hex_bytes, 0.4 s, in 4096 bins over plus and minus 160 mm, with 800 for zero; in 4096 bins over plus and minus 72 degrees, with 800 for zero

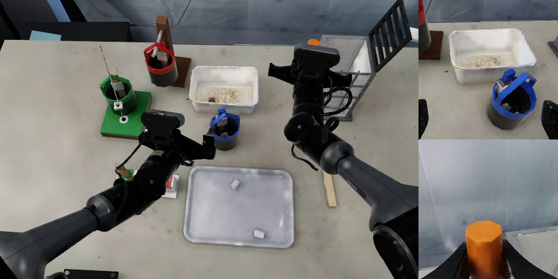R 201 598 502, 20 15 97, 98 0 -20, 24. L -64 683 364, 30 51 81, 95 -11 -28, 99. Camera 850, -2 90 44, 100 3 0

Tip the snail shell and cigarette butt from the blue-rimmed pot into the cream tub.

800800800800800800FFF6009FC97F8537AE85F000
